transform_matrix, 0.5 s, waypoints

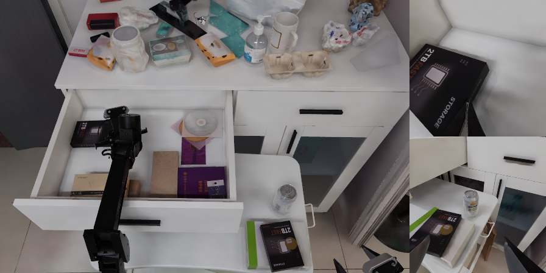R 254 -278 209, 84 48 -26, 50 -87 0, 88. L 566 450 202, 59 57 -57, 58 -79 -19, 0. Camera -33 71 1076, 58 8 -81, 13 -99 0
right matrix: 0.224 0.500 0.837 0.254 0.132 -0.866 0.482 -0.278 0.966 0.002 -0.260 0.209; gripper: 0.088
left matrix: 0.563 0.576 0.593 0.566 0.216 -0.795 0.567 0.450 0.798 -0.191 -0.572 0.202; gripper: 0.000

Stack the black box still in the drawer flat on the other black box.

right matrix: 0.222 0.500 0.837 0.254 0.133 -0.866 0.482 -0.278 0.966 0.004 -0.258 0.209
left matrix: 0.449 0.701 0.554 0.543 0.239 -0.692 0.681 0.487 0.861 -0.174 -0.479 0.251
